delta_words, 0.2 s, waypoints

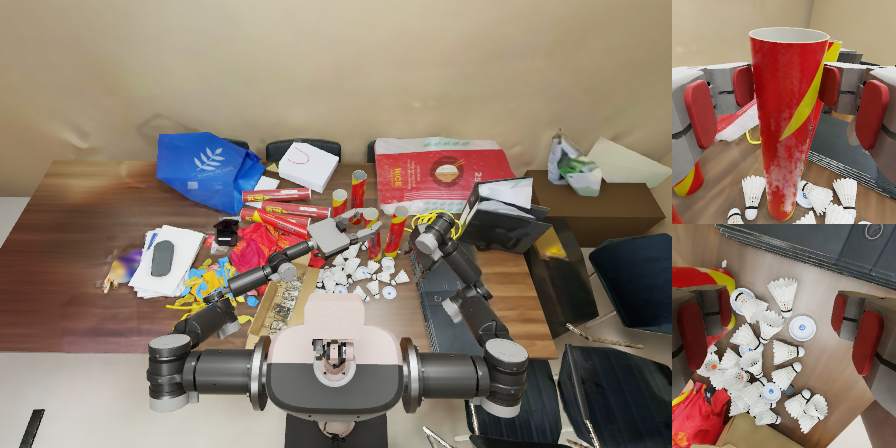R 301 1289 639, -5 99 14, 28 15 -95, 106. L 144 1164 781, 85 13 51, 52 -9 -85, 58. Camera 1462, 0 84 55, 100 0 0

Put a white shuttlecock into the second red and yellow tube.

R left 3 down 46 away 7 cw 2 tipright 1 close 1 L left 7 down 2 away 1 tipright 1 close 1
